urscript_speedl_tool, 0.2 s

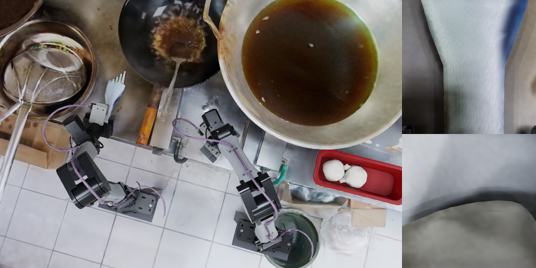R 68 1360 130, 0 100 -1, 71 1 70, 89. L -368 1370 241, 18 74 65, 96 0 -26, 55. Camera 1384, 0 99 12, 100 0 0

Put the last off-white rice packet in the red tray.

speedl(in_tool([0.000, 0.000, 0.000, 0.00, 0.00, 0.00]), a=5) # right
rq_move(0) # right
speedl(in_tool([-0.004, 0.002, 0.005, 0.00, 0.00, 0.00]), a=5) # left
rq_move(96) # left
